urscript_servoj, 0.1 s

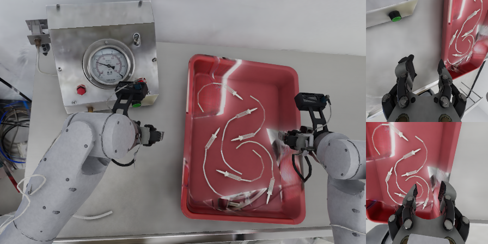R joints -62 -45 88 -97 -46 8 88, 479 -417 127, 43 2 -90, -2 -100 -3, 55. L joints 43 -90 -58 -82 54 31 -87, 483 -32 126, 22 -41 -88, -16 -91 38, 55. Camera 304 14 862, 27 -17 -95, -4 -99 17
servoj([-1.0742, -0.7916, 1.5395, -1.6915, -0.7978, 0.1395, 1.5275]) # right
rq_move(139) # right
servoj([0.7437, -1.5731, -1.0037, -1.4389, 0.9369, 0.5365, -1.5190]) # left
rq_move(139) # left

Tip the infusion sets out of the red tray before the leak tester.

servoj([-0.8224, -0.6310, 1.2264, -1.4625, -0.6537, 0.1876, 1.5279]) # right
rq_move(141) # right
servoj([0.6163, -1.7033, -0.9651, -1.1615, 0.8413, 0.5588, -1.4656]) # left
rq_move(141) # left
